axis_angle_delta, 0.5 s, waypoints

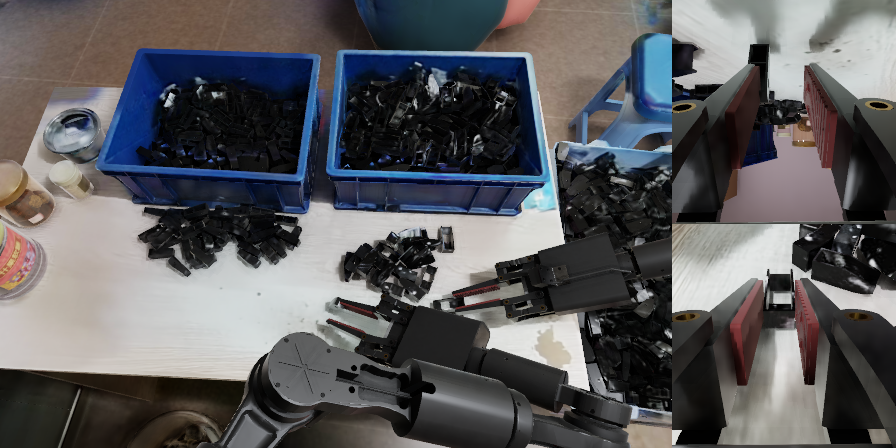R 465 52 26, -10 86 -50, 99 12 -1, 18. L 432 242 37, 37 78 -50, -91 42 -2, 27. Camera 244 209 754, 43 6 -90, 5 -100 -5

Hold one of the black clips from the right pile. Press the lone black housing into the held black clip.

right position: -0.2 0.2 -0.2; rotation: 0.37 -0.80 0.48 0.2; gripper: 0.0
left position: -0.4 -0.6 -0.6; rotation: -0.43 0.85 -0.30 2.0; gripper: 2.8
